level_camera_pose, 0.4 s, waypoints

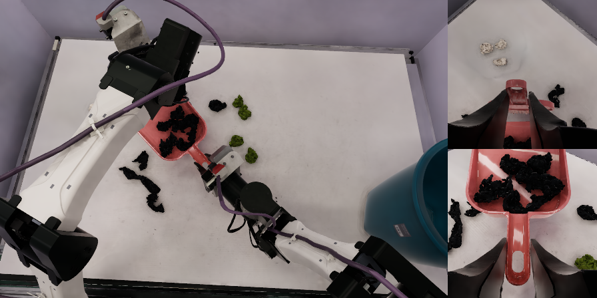R -48 653 202, -67 11 73, 74 1 68, 25. L -185 533 357, -58 50 65, 74 0 67, 21. Camera 763, 0 94 34, 100 -1 0
R488663300433511573574501568025 L454633339442550565574500567021

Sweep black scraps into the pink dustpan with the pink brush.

R488658302433504574574500567000 L454633339442550565574500567000
